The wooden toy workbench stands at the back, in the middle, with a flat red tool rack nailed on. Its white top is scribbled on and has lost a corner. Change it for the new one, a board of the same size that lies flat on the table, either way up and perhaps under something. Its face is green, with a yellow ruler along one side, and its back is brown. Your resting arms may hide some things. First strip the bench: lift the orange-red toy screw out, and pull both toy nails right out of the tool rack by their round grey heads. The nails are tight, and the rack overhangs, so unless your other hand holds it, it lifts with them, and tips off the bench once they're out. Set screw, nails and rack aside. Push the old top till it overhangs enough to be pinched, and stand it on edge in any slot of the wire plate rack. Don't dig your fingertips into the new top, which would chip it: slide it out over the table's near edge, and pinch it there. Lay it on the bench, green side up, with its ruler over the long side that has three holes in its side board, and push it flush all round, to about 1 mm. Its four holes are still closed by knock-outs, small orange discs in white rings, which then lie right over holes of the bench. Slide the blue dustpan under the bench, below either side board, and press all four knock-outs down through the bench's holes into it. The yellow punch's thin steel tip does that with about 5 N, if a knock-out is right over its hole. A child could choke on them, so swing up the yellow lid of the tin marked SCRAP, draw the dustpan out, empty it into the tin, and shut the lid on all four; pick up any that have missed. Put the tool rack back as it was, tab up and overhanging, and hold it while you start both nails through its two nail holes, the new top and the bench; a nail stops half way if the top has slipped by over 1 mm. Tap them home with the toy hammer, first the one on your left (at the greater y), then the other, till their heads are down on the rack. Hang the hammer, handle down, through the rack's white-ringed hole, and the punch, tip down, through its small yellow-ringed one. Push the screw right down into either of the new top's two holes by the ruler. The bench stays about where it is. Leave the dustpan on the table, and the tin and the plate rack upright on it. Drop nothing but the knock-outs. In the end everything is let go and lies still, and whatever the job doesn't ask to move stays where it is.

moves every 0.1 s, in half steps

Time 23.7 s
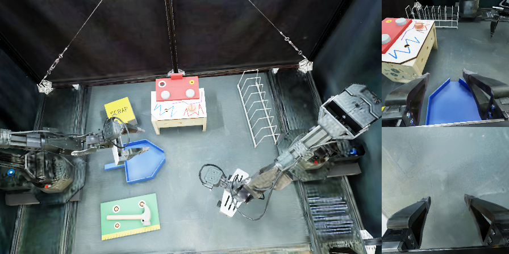C565 R519737292471595508545507589060 L453712338589539525527500404059

R493482521498510498500 L501490522503492504481
R486462544495518497500 L501478546503486508481
R476444558494524499500 L507462562505482507489
R468436559492526501500 L511456575503480510500
R468436555492528501500 L515456577499480510500
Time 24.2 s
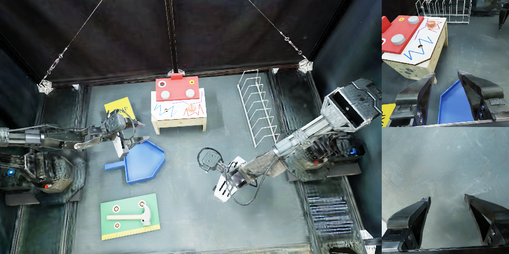C565 R517731303477597510559506580060 L453710346582546533535505407040

R469440551492526501500 L514458573495482511500
R469444549492526501500 L523460575492486513500
R469444551492526501500 L528464581490490516500
R469448551494524501500 L526466583490492518500
R468446555494526501500 L527468587492498517500
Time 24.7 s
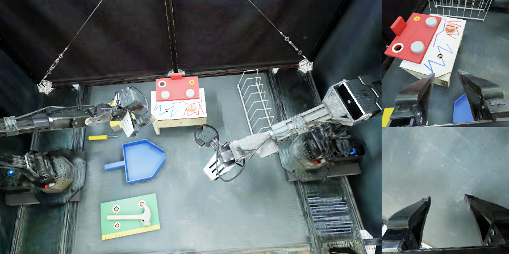C565 R513722316483598510575506565060 L457705361573560534540503408040

R466446557492530501500 L525472589494506517500
R471452549492526501500 L521470578495504509500
R469454553494526501500 L521466576492506503500
R468454559494528499500 L523462577494512501500
R471462549494524501500 L516462568495510497500
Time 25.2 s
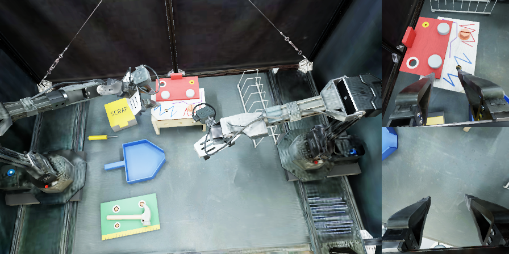C565 R509714329488599509588507547060 L462703375569568524531502405040

R471464553494526499500 L514458571497510492500
R468462555494528499500 L519450576499516490500
R471466551496526501500 L516450570501512490500
R473468554496528501500 L518450572502514488500
R470466555494528499500 L525448575504518485500
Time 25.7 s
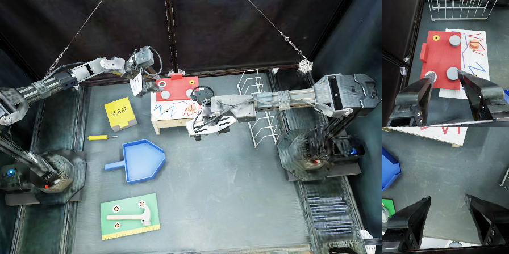C565 R505709340493600507596505528060 L466698388574566513518499402040

R471466553494526501500 L523450574504516485500
R470464561494528501500 L526464567502516488500
R467460563494530499500 L533476560501516492500
R471466555496526499500 L529480548503514493500
R472462559496526501500 L515484534503506493500
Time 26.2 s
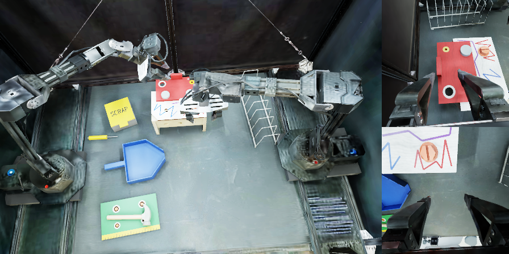C565 R501704353499600503600501506060 L472699398577564502505497400040

R470460561496528501500 L505486521505502493500
R472462559496526501500 L498486516505498493500
R476466556496522503500 L498480516505498493500
R476470546498518502500 L496478513503496495500
R479474537498514502500 L495478511
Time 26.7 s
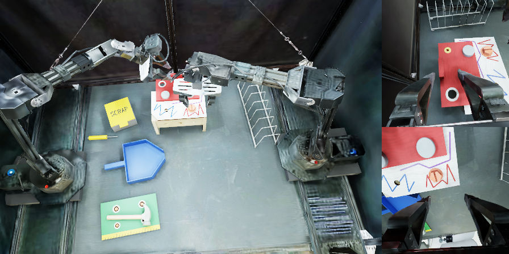C565 R497700364502600500599498489060 L473700399578563502504498400040

R482474531498512502500 L494478511
R484474527501510504500 L495478511
R485478522501508504500 L495478511
R488482516501506504500 L495478511
R490488512501504504500 L495478509
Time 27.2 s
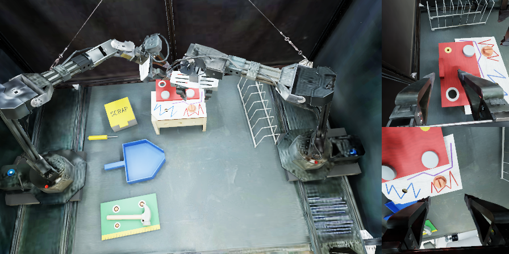C565 R495699368503600499599497483060 L473700399578563503504498400040

R489492510501504506500 L495478511
R491494507501502506500 L495478511
R491498507 L495480509
R493500507503502504500 L495480509
R495496505 L495478509
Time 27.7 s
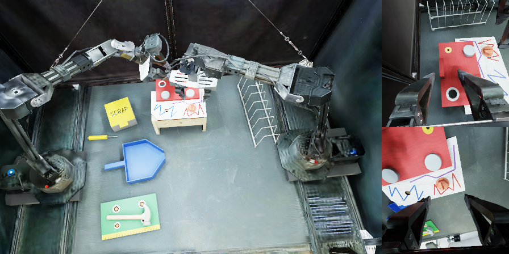C565 R494700370502600499598498482060 L473700399578563503505498400040

R496494503 L495478509
R498494502 L495478509
R498492502 L495480507
R498492502 L495478509
R496492503 L495478509
R498492502 L495478509
R498492502 L495478509
R498492502 L495478509
R498492502 L497478508
R498492502 L497480507
R498492500 L499480504
R498492500 L499478504
R498492500 L499480504
R498492500 L499478504
R498492500 L499480504
R498492500 L499480504
R500492500 L499480504
R498492500 L499480504
R500494500 L499480504
R500492500 L499480504
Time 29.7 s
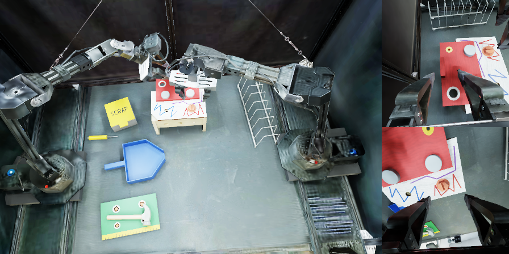C565 R494700370502600499598498481060 L473700400578563503505498400040

R498492500 L499480504
R500494500 L499484504
R498492500 L500488502
R500494500 L500490502
R500494500 L500492502
R500494500 L500492502
R500494500 L500494502
R500494500 L500494502
R493518497 L500494502
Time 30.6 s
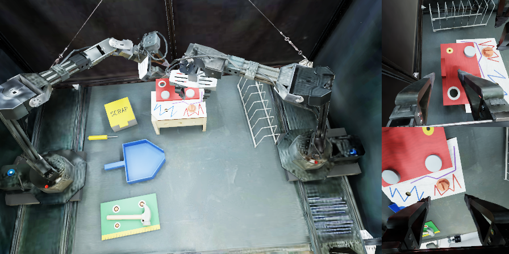C565 R494700370501600499598499481060 L473698400579562504506499400040

R489546495500498502500 L500494502
R489558494 L509514505
R491556493500498500500 L515530508
R495554491 L517542508
R497542490 L516542500
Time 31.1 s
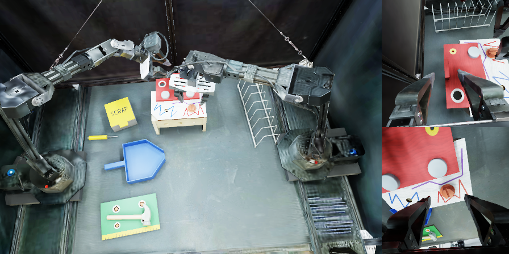C565 R492707371498600501598502481060 L474700402579561506507500400040

R499536490 L520540495
R498532488 L521538495501502504500
R499532490 L523538493
R500530488 L523532491
R500524488 L521530491
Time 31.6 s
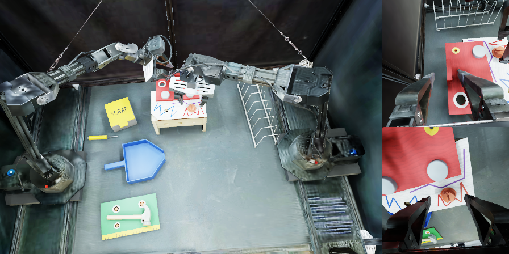C565 R492710371498600501598502481060 L476704403579561507508501400040

R500522488 L521526491
R501520490 L521524491
R501520490499496496500 L521526491
R501518490 L519524491
R501514490 L515520492
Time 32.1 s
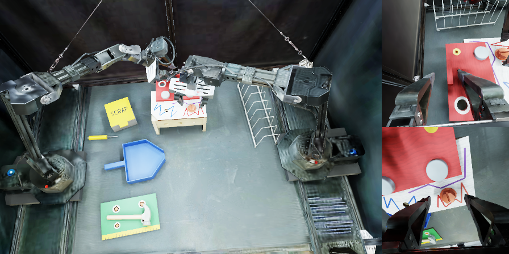C565 R492711370498600501598502481060 L478706403579561507508501400040

R501512494 L511518490
R501512494 L511516490
R501512494 L511516490
R499510494 L511516490
R499510494 L510518488
R499508494 L510518488
R499510494 L507512491
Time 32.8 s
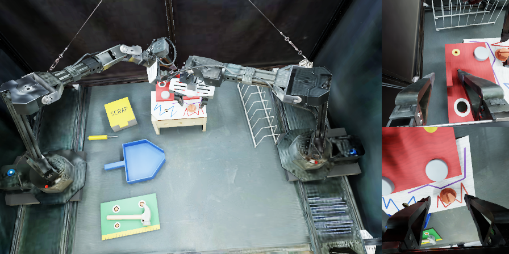C565 R492712370498600501598502481060 L479707403579561506507501400040

R499510494 L505512493
R499508494 L505510493
R499508494 L505510493
R499508494 L505510493
R499508494 L505510493
R499508494 L505510493
R499508494 L505510495
R499508494 L504508497
R499508494 L502504498
